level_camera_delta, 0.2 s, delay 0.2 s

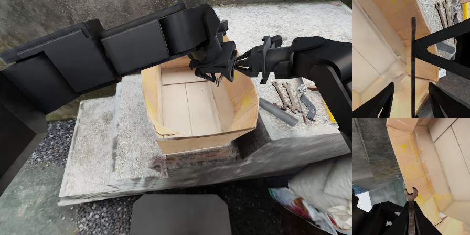R 162 312 362, -76 48 44, 41 88 -25, 7. L 128 323 316, 53 85 -2, 76 -48 -43, 50. Base. Camera 437, 0 86 50, 100 0 0

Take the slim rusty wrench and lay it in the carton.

R500500499500500500493 L503502498500500501456 B500500500
